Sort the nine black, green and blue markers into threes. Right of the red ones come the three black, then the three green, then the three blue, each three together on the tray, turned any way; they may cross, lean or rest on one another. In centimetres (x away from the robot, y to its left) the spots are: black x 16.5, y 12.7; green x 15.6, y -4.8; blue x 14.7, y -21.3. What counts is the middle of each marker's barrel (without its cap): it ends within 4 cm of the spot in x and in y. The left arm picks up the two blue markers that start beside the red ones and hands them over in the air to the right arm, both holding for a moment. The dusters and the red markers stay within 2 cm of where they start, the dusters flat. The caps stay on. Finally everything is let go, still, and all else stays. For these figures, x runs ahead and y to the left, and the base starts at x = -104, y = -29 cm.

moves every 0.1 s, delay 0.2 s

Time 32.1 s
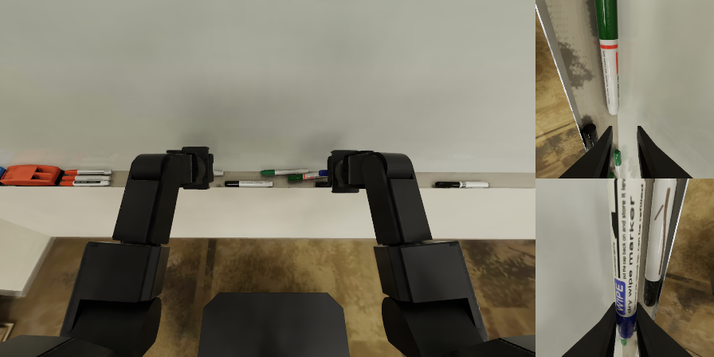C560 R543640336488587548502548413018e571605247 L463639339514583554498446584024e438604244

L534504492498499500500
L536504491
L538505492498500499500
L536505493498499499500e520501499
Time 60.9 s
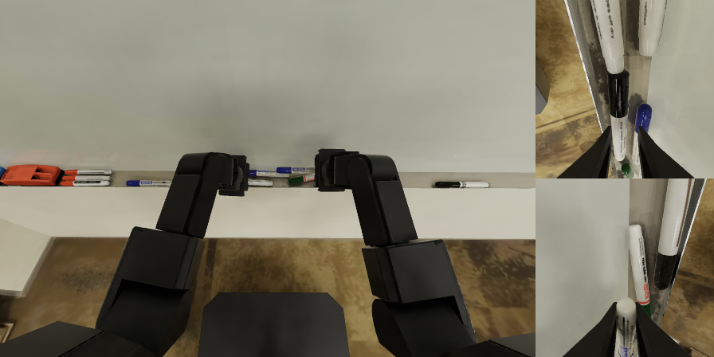C560 R535640338485584552501552415017e567605247 L483649335519590540504458591025e446604250

L498508503
L498505502
L498504499500499500485
L498504497500499500485
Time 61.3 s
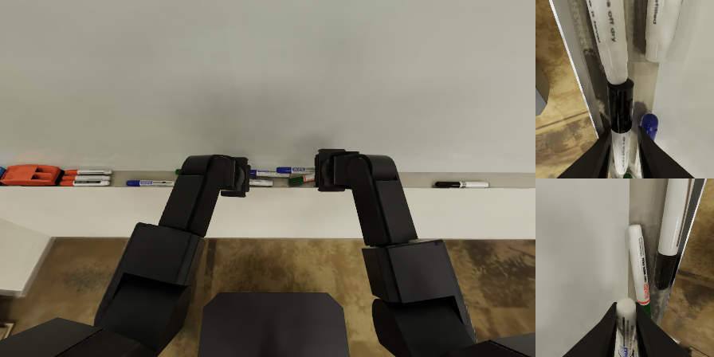C560 R535640338485584552501552415017e567605247 L483652336520590540504459591025e446603251

L498504496499500500493
L498503497499500501495
L498497497499500501495e505502496
L499490496499500500495
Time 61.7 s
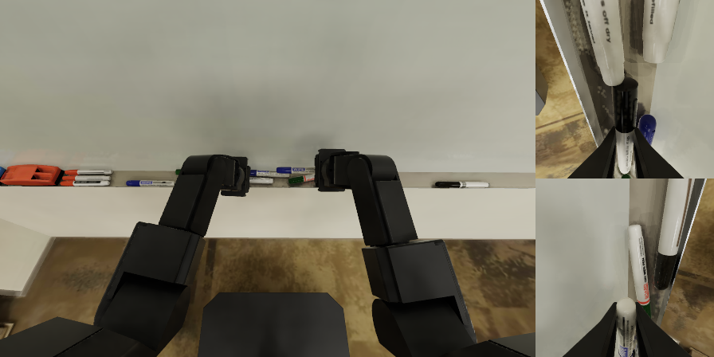C560 R535640338485584552501552415017e567605247 L483652337520589540504458591016e445603251

L498477496501498499505
L497467496503498498500
R492500497499500500490 L488471497505499497500
R485500494498500500490 L475483495504499498500
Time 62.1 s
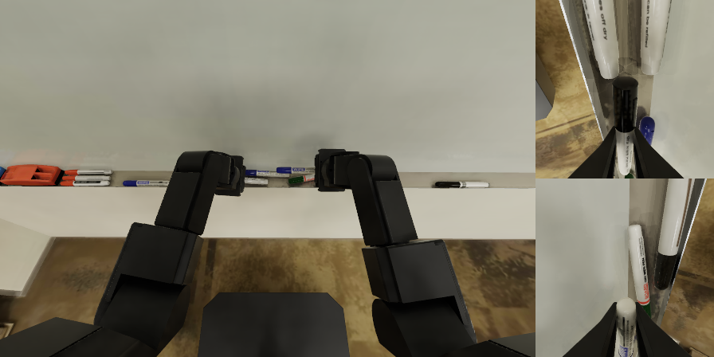C560 R535640338485584552501552415017e566605247 L479646336517590539505460591016e444603251

R479500492 L466493492
R476501490497500500490 L456498495502497500500
R474502488496500499490 L460499497503498499500
R467500489497500501490 L460503494
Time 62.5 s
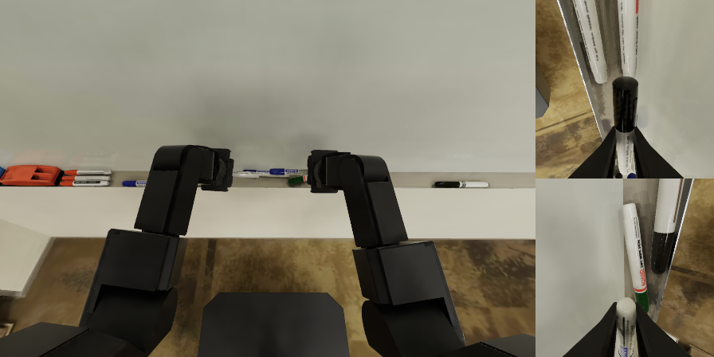C560 R529640335487586549501549413017e561606246 L470640336519588543504455589016e438602248

R467501490496500501490 L459503494501498501500
R469502490496500500490 L460502496e478496487
R468502493496500500490e481498503 L462503494501498499500
R471504494495499500490e486497506 L461503495502497500500
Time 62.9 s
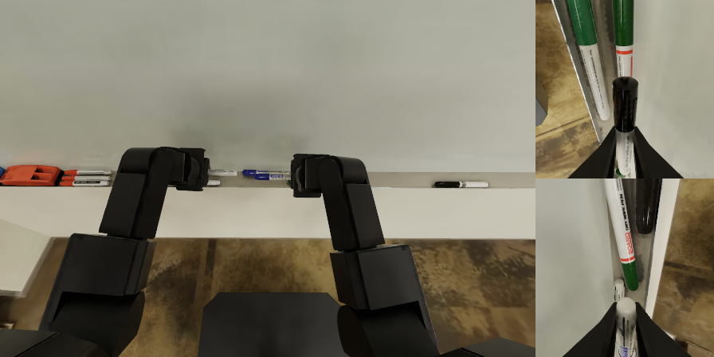C560 R517639332487588546500547411017e552606245 L455640335519587546504453588016e426600246

R483506496496498500490e497498506 L473504493e482495489
R492504498e504499505 L488505493e493498493
R495502501e509500505 L500505494e501501496
R491502502 L486505495
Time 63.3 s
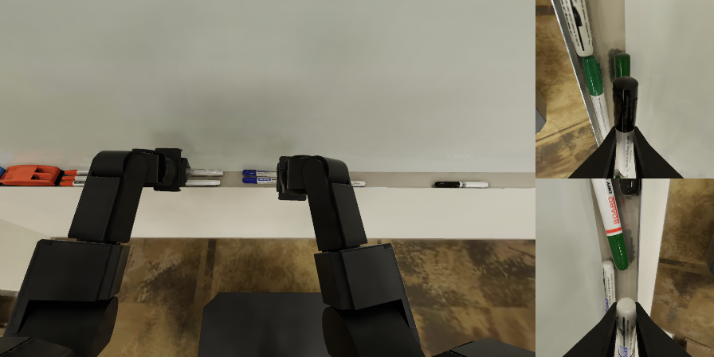C560 R511640329488590542498542409017e547605245 L444639336517586549502450587016e420598243

R496504502e503499507 L486505494e492498493
R497503501e507499507 L488506493e496499493
R498502501e511499508 L496505494e500502494
R495503502498498498490 L486505494500499499500
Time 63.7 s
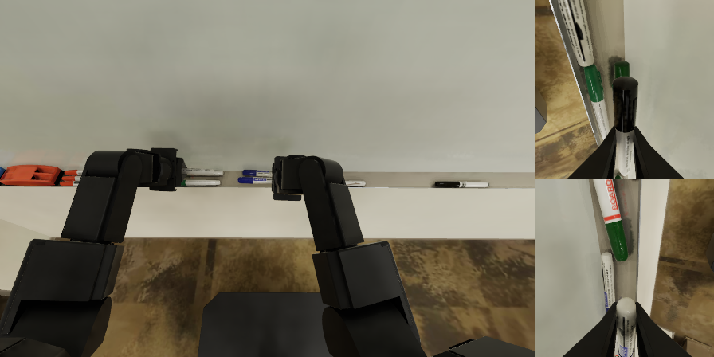C560 R507640329486590542498542409017e547605246 L442639336518585549502450586016e417597243

R497508506498498497490 L471505494
R494510510 L455506493500498500500
R494512511 L454507493501497501500
R497509506 L459507492e484493487
